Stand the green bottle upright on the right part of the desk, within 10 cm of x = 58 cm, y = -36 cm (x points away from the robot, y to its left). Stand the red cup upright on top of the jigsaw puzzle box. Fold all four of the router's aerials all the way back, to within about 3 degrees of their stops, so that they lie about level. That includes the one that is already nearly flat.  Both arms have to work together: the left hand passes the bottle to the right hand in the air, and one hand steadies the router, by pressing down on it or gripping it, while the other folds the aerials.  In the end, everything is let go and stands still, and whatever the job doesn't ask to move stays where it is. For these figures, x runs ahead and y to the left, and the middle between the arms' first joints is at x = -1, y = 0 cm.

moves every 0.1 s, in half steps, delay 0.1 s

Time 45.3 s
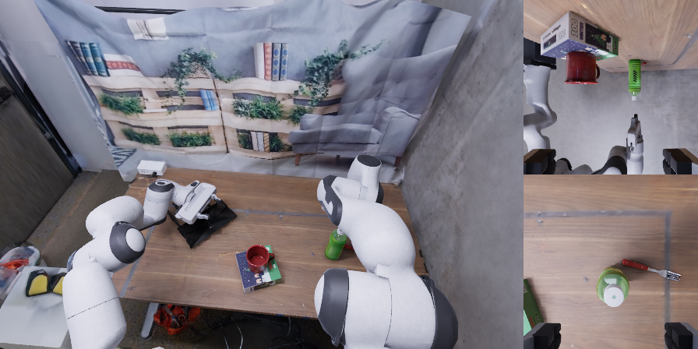C546 R579713398500600499600500493077e550622289 L450736422591501459541501591076e392678340

done
